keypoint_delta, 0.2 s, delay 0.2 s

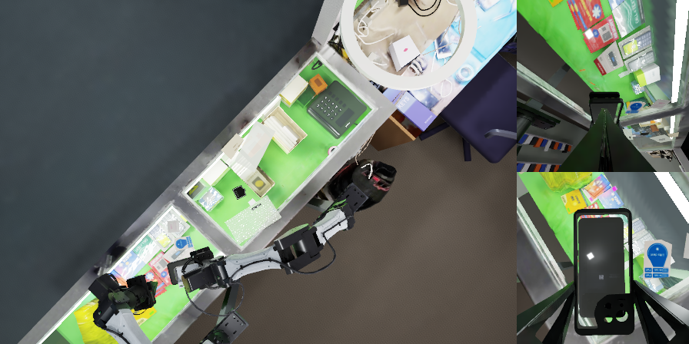R -211 1285 -276, -44 89 -14, -27 1 96, 80. L -351 1234 -322, 25 97 7, -28 0 96, 0. Camera 1321, 0 100 4, 100 0 0

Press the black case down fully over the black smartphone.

R499502497493499516501498482 L500500500500500500500500500
